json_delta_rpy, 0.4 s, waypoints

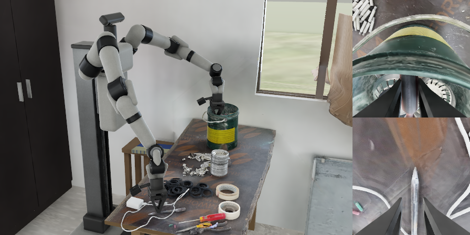R 371 -381 23, 9 -15 -98, -53 83 -18, 24. L 426 340 185, 0 0 -100, -46 89 0, 19. Camera 908 -1658 924, -32 88 -34, 94 34 0

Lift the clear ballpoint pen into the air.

{"right": {"position": {"x": -0.8, "y": 0.2, "z": -11.6}, "rotation": {"roll": 0.0, "pitch": 0.1, "yaw": 0.0}, "grip": 0.29}, "left": {"position": {"x": -0.1, "y": 0.2, "z": -0.2}, "grip": 0.00}}
